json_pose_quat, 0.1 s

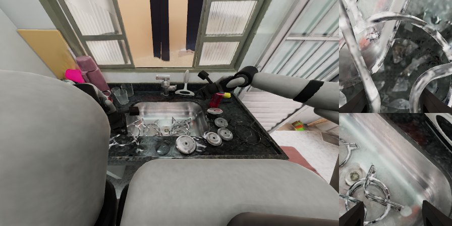R 547 -119 148, 46 54 -71, 76 -66 -1, 53. L 337 280 81, 2 -17 -99, -92 -40 5, 44. Base. Camera 64 58 488, 69 -1 -72, 0 -100 1
{"right": {"position": [0.547, -0.119, 0.148], "rotation": [0.161, -0.842, -0.383, -0.345], "gripper": 0.053}, "left": {"position": [0.337, 0.280, 0.081], "rotation": [0.065, 0.834, -0.545, 0.055], "gripper": 0.044}, "base": [0.000, 0.000, 0.000]}

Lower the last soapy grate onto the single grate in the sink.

{"right": {"position": [0.547, -0.119, 0.147], "rotation": [0.161, -0.842, -0.383, -0.344]}, "left": {"position": [0.343, 0.276, 0.094], "rotation": [0.072, 0.819, -0.567, 0.048], "gripper": 0.000}}
